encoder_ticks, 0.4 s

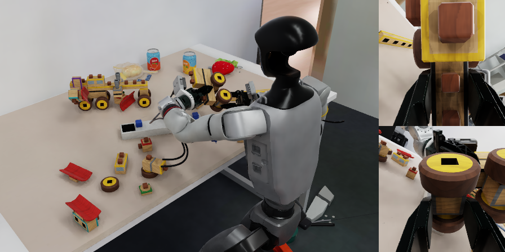R joints -22 -41 20 23 29 -48 50, 306 -92 105, 44 89 11, 73 -42 53, 31. L joints -68 23 -34 46 -76 46 -55, 345 -61 141, 6 -100 3, -59 -1 81, 31. Camera -525 738 754, 65 -54 -54, -64 -77 -1
1800,1577,2271,2311,2375,1499,2614,31,1279,2310,1662,2570,1187,2575,1418,31

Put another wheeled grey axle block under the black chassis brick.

1797,1579,2271,2306,2375,1501,2611,17,1276,2304,1661,2575,1189,2575,1413,17
